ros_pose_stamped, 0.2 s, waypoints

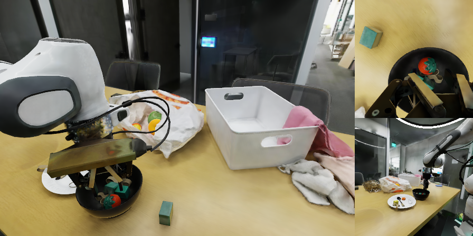R 363 -41 84, 1 0 -100, -62 79 -1, 56. Camera 114 -328 457, 82 33 -47, 36 -93 -2
pose: {position: {x: 0.3629, y: -0.0407, z: 0.0845}, orientation: {x: -0.327, y: 0.945, z: -0.003, w: 0.007}}
gripper: {position: 0.0563}

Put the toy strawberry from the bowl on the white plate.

pose: {position: {x: 0.3646, y: -0.0370, z: 0.0418}, orientation: {x: -0.319, y: 0.948, z: 0.000, w: 0.000}}
gripper: {position: 0.0557}
